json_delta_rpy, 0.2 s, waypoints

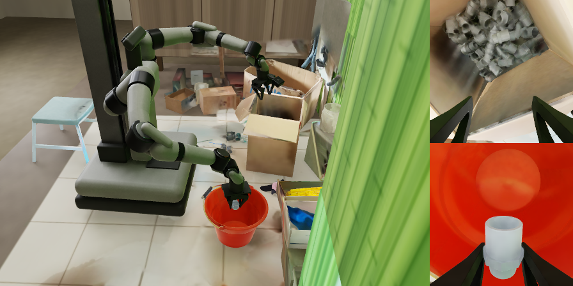R 418 -294 191, -2 -1 -100, 95 32 -2, 35. L 522 258 397, 17 2 -99, -66 -74 -13, 59. Camera 448 -1290 1165, -9 82 -56, 99 11 0

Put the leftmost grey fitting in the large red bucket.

{"right": {"position": {"x": 4.2, "y": -3.0, "z": -49.1}, "rotation": {"roll": 0.0, "pitch": -0.6, "yaw": 0.7}, "grip": 0.00}, "left": {"position": {"x": 1.0, "y": -0.1, "z": 2.0}, "rotation": {"roll": 0.1, "pitch": -0.5, "yaw": -0.1}}}
